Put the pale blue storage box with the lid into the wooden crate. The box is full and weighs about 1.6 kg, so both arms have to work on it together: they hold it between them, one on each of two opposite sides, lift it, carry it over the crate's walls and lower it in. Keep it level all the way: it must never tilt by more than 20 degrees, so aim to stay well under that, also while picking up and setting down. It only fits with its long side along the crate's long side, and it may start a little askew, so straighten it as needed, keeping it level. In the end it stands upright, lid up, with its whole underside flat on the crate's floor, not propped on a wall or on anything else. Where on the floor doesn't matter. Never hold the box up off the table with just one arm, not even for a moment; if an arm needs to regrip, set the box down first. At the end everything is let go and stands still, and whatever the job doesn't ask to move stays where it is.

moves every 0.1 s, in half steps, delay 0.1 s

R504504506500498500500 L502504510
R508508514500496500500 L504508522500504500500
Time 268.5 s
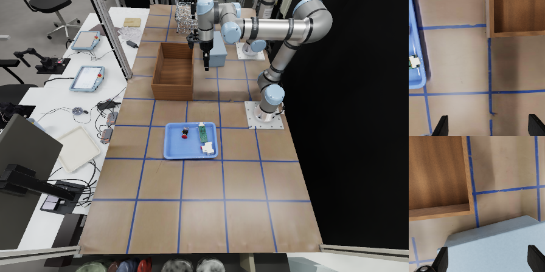C560 R485667596500600504510496599087 L508672468508600497503503600088

R512512520498490500500 L509510532502508502500
R512514526498486502500 L511514540502510502500
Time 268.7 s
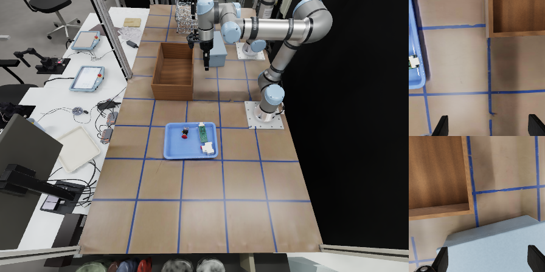C560 R485667597501600504508496600087 L508672469508600497504503600088

R515514528498482502500 L511514542504514502500
R515516528496480504500 L511514544504516504500
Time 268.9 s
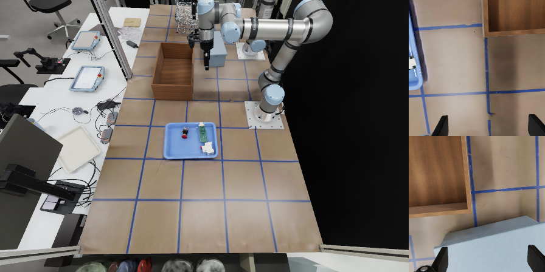C560 R486668599500600504505496600087 L509673471508600497506502600088

R517516528496478504500 L511514544504518504500
R517516528496476504500 L511514546504518504500
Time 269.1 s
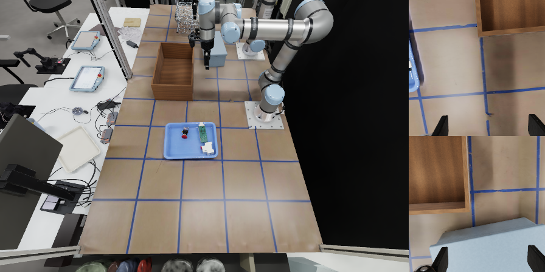C560 R487669600500600503502497600087 L509673473507600498509502600088

R517516528496476504500 L513514546504518504500
R517516528496476502500 L513516546504518504500
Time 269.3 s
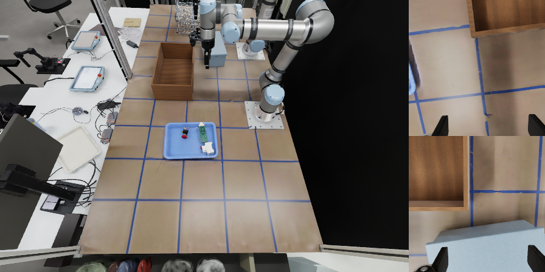C560 R488670601499600502497498600087 L510674476506600498513501599088

R517516528496476502500 L513516546504518504500
R515516528496476502500 L513516546504520504500
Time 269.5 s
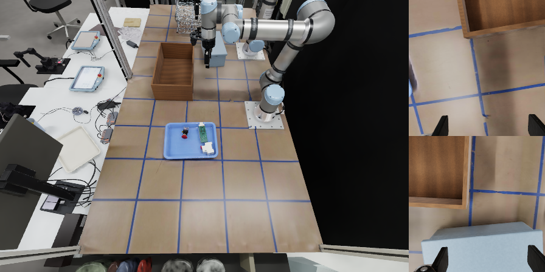C560 R489671603498600502492498600087 L510675479505600499516500599088

R515516528496476502500 L513516546504520504500
R515518528496476504500 L513514546504520504500
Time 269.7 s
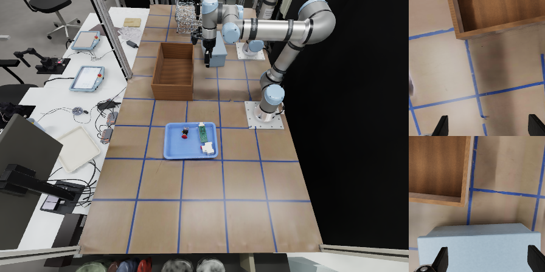C560 R490672605498600501487499599087 L511676481505600500520499598088

R517518528496476504500 L513514546504520504500
R517518528496476504500 L511514544504518504500
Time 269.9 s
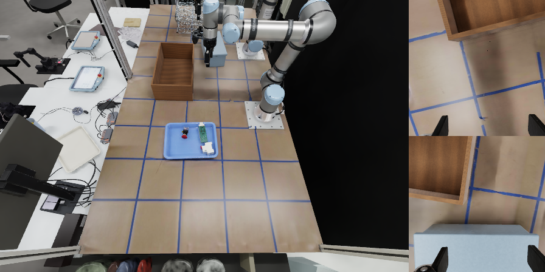C560 R491673606497600500482500598087 L512677484504600500524499597088

R517518528498476504500 L511516544504518504500
R517516528498476504500 L511516544504518504500
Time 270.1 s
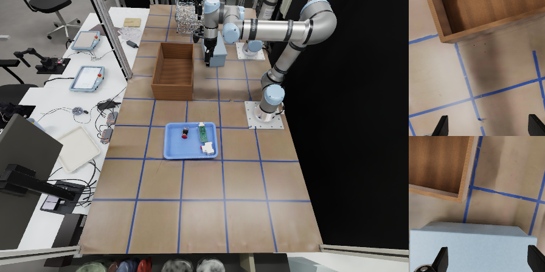C560 R492674608497600499477501597087 L512678487503600501528498596088

R517516528498476502500 L513516546504518504500
R515516528496474502500 L513516546504520504500
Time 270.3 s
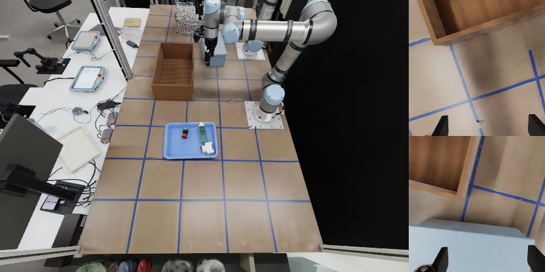C560 R493676610496600498473501596087 L513679489502600502531498595088

R515518528496474502500 L513516546504520504500
R515518528496474504500 L513516546504520504500
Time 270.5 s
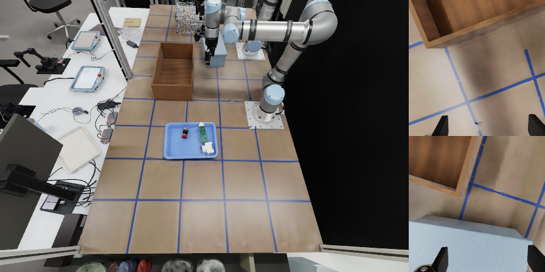C560 R494677611496600497468501595087 L514680492502600502535497594088

R517518528496476504500 L513516544504520504500
R517518528496476504500 L511516544504518504500
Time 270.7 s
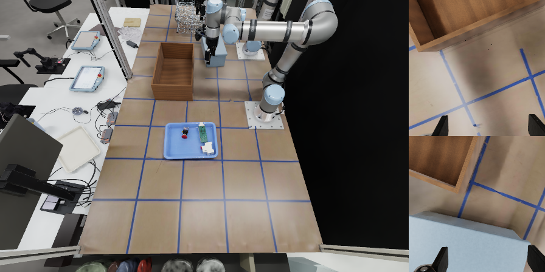C560 R494678613496600496462502593087 L514681495501600503539497592088

R517518528496476504500 L511516544504518504500
R517518528496476502500 L511516546504518504500
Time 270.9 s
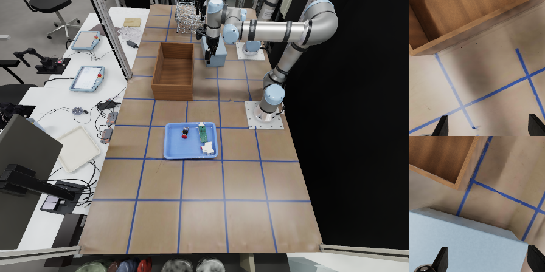C560 R495679615495600495458503591087 L515682497500600504543496590088

R515518528496476502500 L511518546502518504500
R515518528496476502500 L513518546502520504500
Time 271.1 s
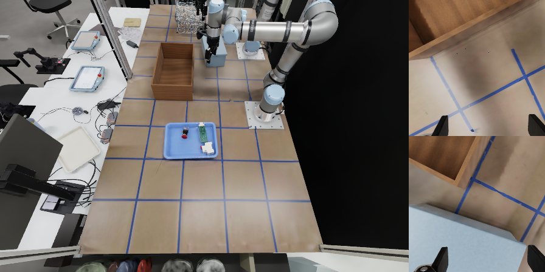C560 R496680616495600494453503588087 L516683500500600505546496589088

R515518528496476504500 L513518546504520504500
R515518528496476504500 L513518544504520504500
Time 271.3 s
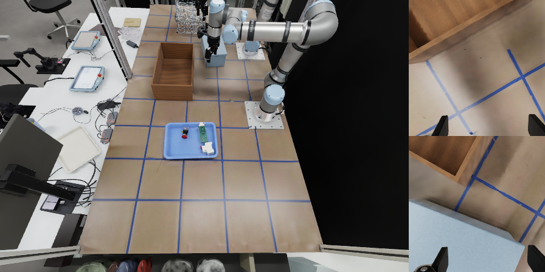C560 R497681618495600493449504586087 L516684503499600505549496587088

R517518528496476504500 L511518544504520504500
R517518528498476504500 L511518544504518504500
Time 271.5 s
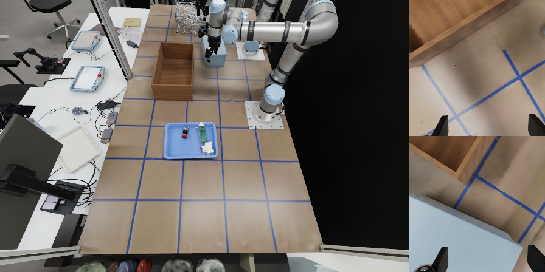C560 R498682620495599492445504583087 L517685505498600506553496585088

R516520526498476502500 L511520544504518504500
R514520526498474502500 L511520546504518504500
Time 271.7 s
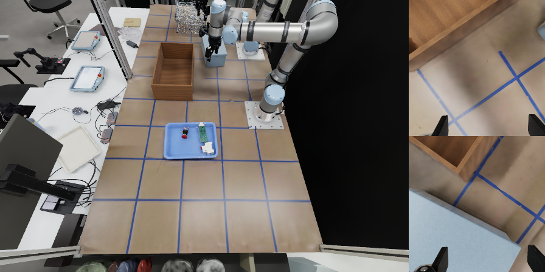C560 R499684622494599490439504579087 L518686508498600507557495582088

R514520526496474502500 L513520546504520504500
R514520526496474504500 L513520546504520502500
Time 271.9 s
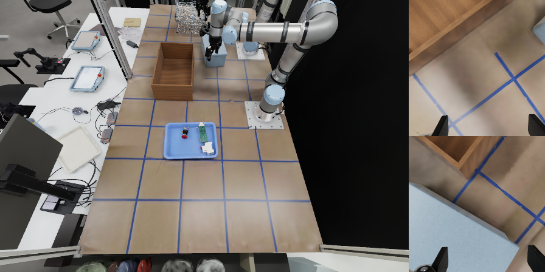C560 R500685623495599490436504577087 L518687510497600508559495580088

R515518528496476504500 L513518544504520502500
R517518528496476504500 L513518544504520502500
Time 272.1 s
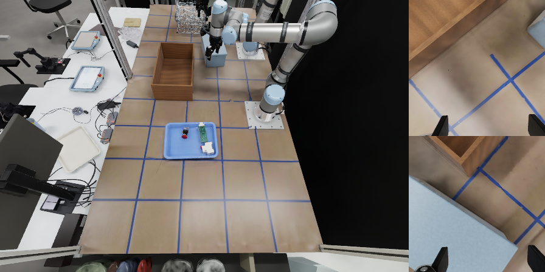C560 R501686624495599489432505573087 L519688513497600509563495578088

R517518528496476504500 L511518544504518504500
R517520528496476502500 L511520544504518504500
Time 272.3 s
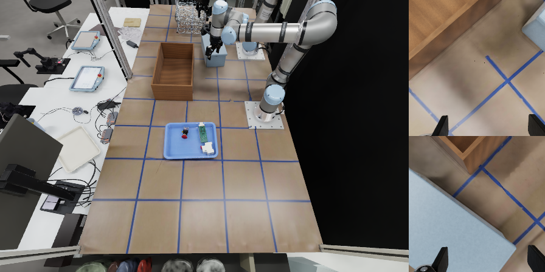C560 R502687626495599488429505570087 L520689516497599510566495575088

R514520526496476502500 L511520544504518504500
R514520526496476502500 L513520544504518504500
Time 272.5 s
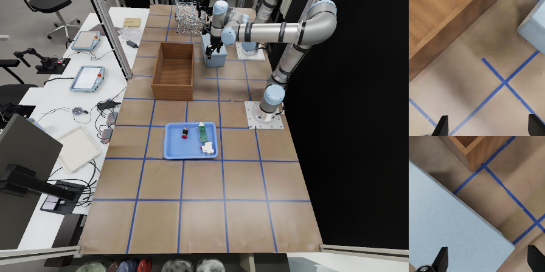C560 R503688628495599487425505566087 L520690518496599511569495573088

R514520526496476502500 L513520544504520504500
R516520526496476502500 L513520544504520504500
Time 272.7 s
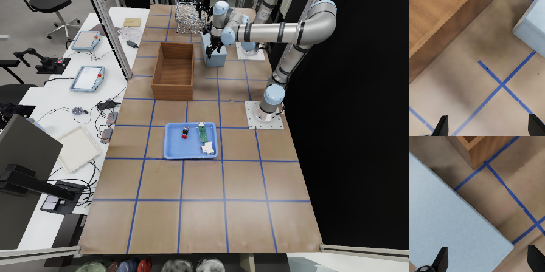C560 R504690629495599485421505561087 L521691522496599512572495569088

R516520526496476504500 L513520544502520504500
R516520526496476504500 L513520544502520504500
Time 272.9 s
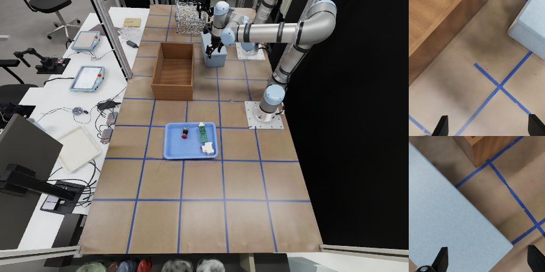C560 R504691631495599484419505558087 L522692524495599513574495567088

R516522526496474504500 L511520544502518504500
R516522526498474504500 L511520544504518504500
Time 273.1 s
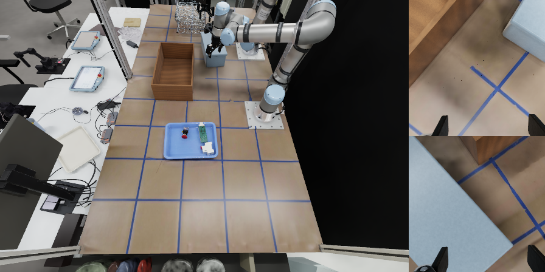C560 R506692633495598483415505553087 L523694527495599514577495563088

R514522526498474502500 L511522544504518504500
R514522526498476502500 L513522544504520502500
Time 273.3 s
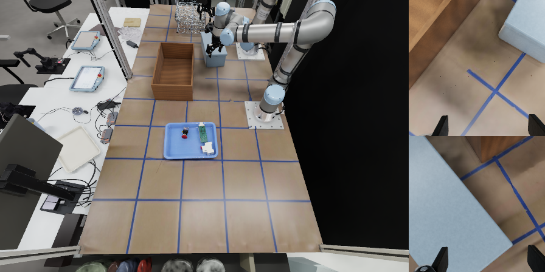C560 R506693634496598482413505549087 L523695529495599514579495561088

R514520526496476502500 L513522544504520502500
R514522526496476502500 L513520544504520502500
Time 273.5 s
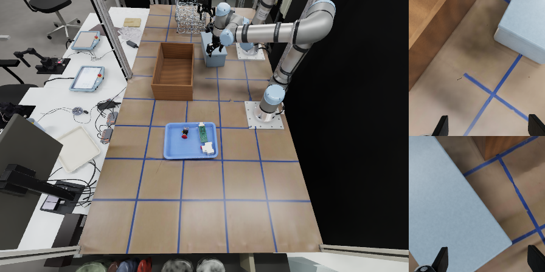C560 R507694635496598482411505545087 L524696531495599515582495558088

R516522526496476502500 L513520544504520504500
R516524526496476502500 L513520544504518504500
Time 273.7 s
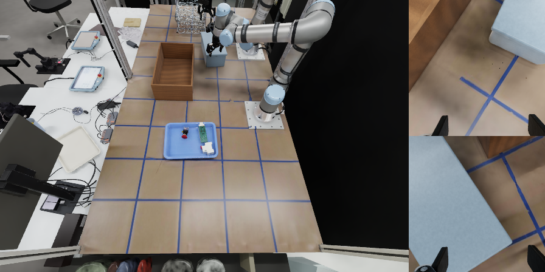C560 R508696637496598481409505540087 L524697534495598517584495554088

R516524524496476502500 L511522544504518504500
R516524524496476502500 L511522544504518504500
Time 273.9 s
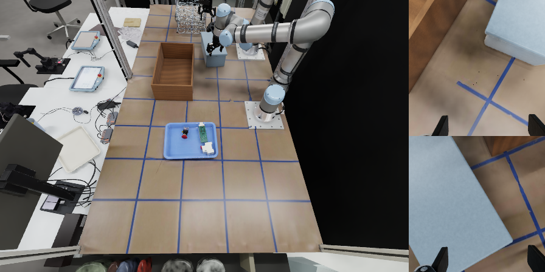C560 R509697638497598480407504535087 L525698536495598518586496551088

R514524524496476502500 L511522544504520504500
R514524524496476502500 L513522544504520504500
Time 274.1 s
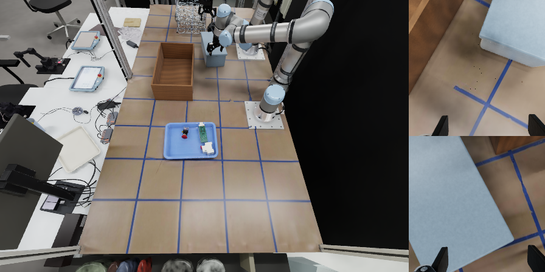C560 R510698640498598479405504531087 L526699539495598519588496548088

R514524526496476502500 L513522544504520504500
R514524526496474502500 L513522544504520504500
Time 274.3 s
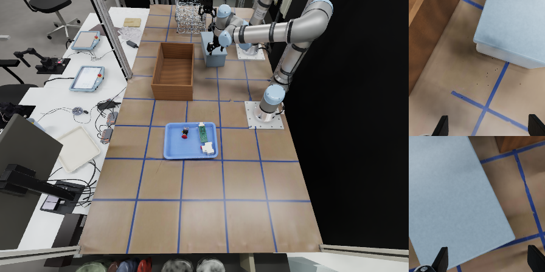C560 R511700641498598478403504526087 L526701542494598520590496544088

R514524526496474504500 L513524542504518504500
R516524524496474504500 L513524542504518504500
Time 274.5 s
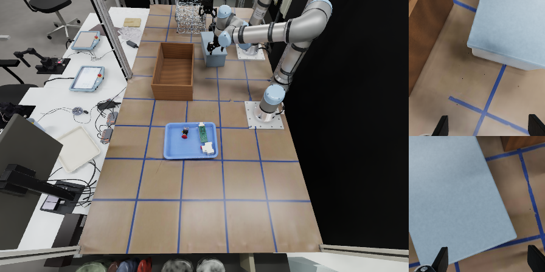C560 R512701643499597477402504521087 L527702544494598521591497540088

R516524524496476504500 L511524542504518504500
R514524524496476502500 L511524542504518502500
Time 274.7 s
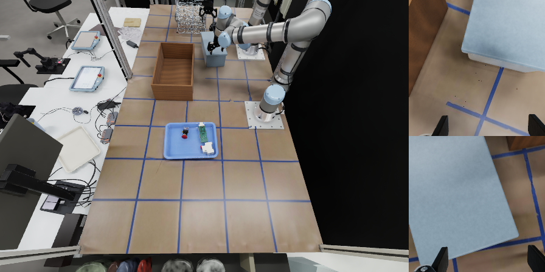C560 R513703644499597477401503515087 L528703547494597522593497537088

R514524524496476502500 L511524542504520502500
R514524524496476502500 L511522542502520502500
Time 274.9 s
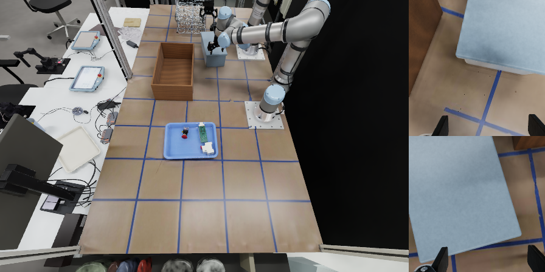C560 R514704646500597475400502509087 L528705550495597523595497532088

R512520518498482502500 L509516534502516502500
R512518518498482502500 L509514532502514504500
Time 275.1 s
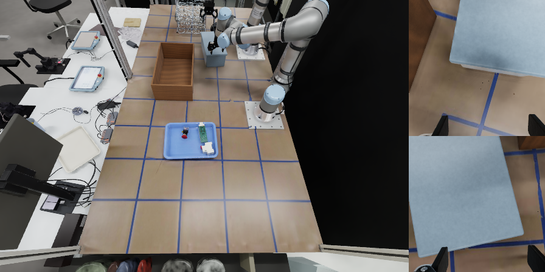C560 R514705647501597475400502505087 L529706551495597524596497529088

R510518516498484502500 L507514530502512504500
R508516516498484502500 L507512528502512504500
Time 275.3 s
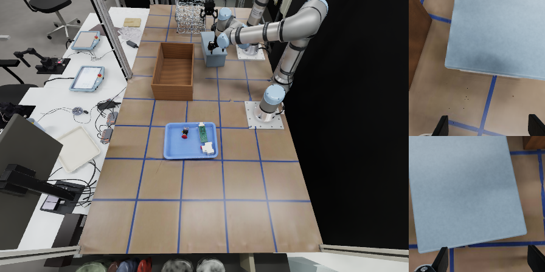C560 R515706648501597474400502502087 L529707553495597524596498526088

R508516516498486502500 L506514526502512502500
R508514516498486500500 L506514526502512502500
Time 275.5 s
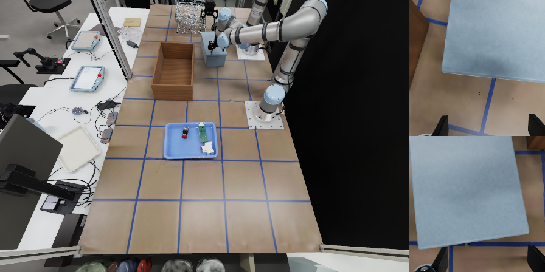C560 R515707649502597474400501498087 L530708555495597525597499524088

R508514514498486500500 L506512524502510502500
R508514512498488500500 L504510522502510502500
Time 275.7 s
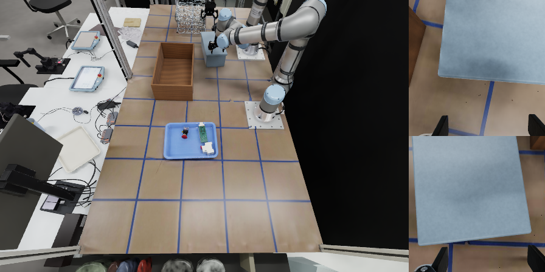C560 R516708650502596474400501495087 L530709556496597525598499522088

R508512512498490500500 L504510520502508502500
R506512510498492502500 L504508520502506502500
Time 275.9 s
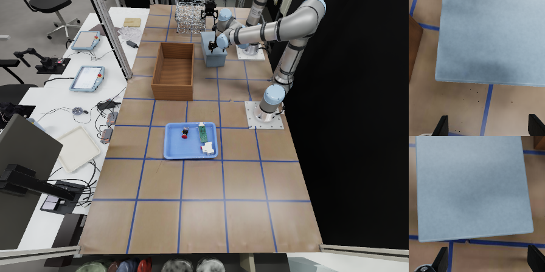C560 R516709651503596473400501492087 L531710558496597525598499519088

R506510510498492500500 L502508518502506502500
R506510508500494500500 L502508516
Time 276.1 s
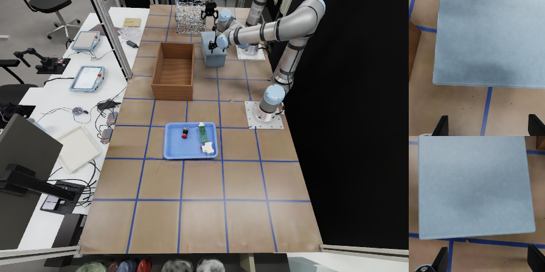C560 R517710651503596473400501491087 L531710559496597526598499519088

R504508508500494500500 L502506516
R504508508 L502506514502504500500
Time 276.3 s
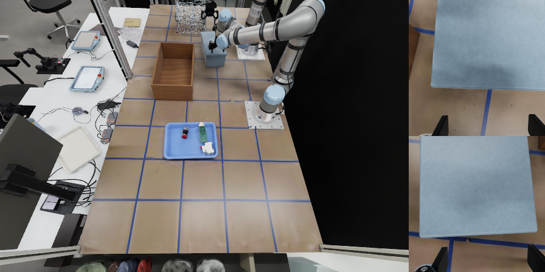C560 R517710652503596473401501490087 L531711560496596526598500518088

R504506506 L502504512
R504506506500496502500 L502504510
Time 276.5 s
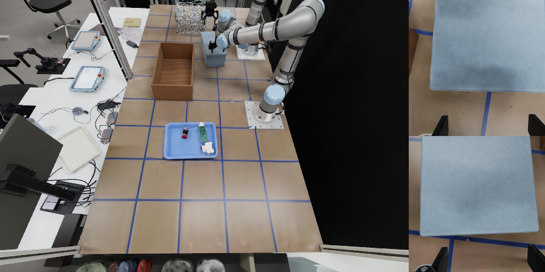C560 R517711652504596473401501488087 L531711561496596526599500517088

R504506506 L502504510
R502506506 L502504510
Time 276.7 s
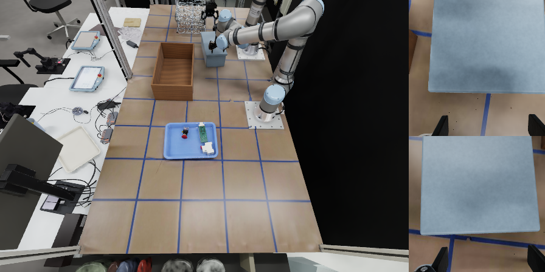C560 R517711652504596473401500488087 L531711561496596527599499516088

R502506506 L502504510500502502500
R502504504 L500502510
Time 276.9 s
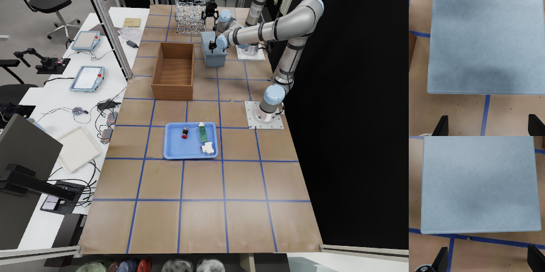C560 R518711653504596473401500487087 L532712561496596527599499516088

R502504504 L500502508
R502504504 L500502508
